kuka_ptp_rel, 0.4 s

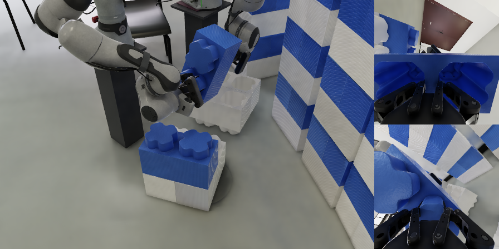R joints -69 79 39 -124 9 131 -84, 350 -163 459, -18 96 -22, 51 -10 -85, 55. L joints -25 79 12 -121 -114 58 87, 307 -15 475, 14 -96 22, 23 25 94, 27. Camera 1208 -1091 1353, -53 52 -67, 72 69 -4

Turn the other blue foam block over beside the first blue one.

R: PTP_REL {A1 -0.02, A2 0.01, A3 0.01, A4 0.04, A5 -0.03, A6 -0.05, A7 0.03}
R: GRIP(14.5)
L: PTP_REL {A1 -0.04, A2 0.09, A3 0.05, A4 0.06, A5 -0.04, A6 -0.07, A7 -0.02}
L: GRIP(0.0)
